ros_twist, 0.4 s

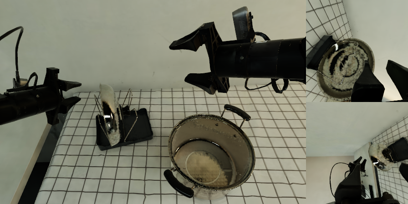R 349 -44 350, 54 76 -37, -9 -39 -92, 80. L 397 247 232, 77 -38 -50, 45 -22 86, 37. Camera 26 10 579, 68 4 -73, 0 -100 -5

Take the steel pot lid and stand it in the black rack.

right_twist: {linear: {x: 0.000, y: 0.000, z: 0.000}, angular: {x: 0.00, y: 0.00, z: 0.00}}
right_gripper: {position: 0.080}
left_twist: {linear: {x: -0.026, y: 0.006, z: 0.014}, angular: {x: 0.00, y: 0.00, z: 0.00}}
left_gripper: {position: 0.038}
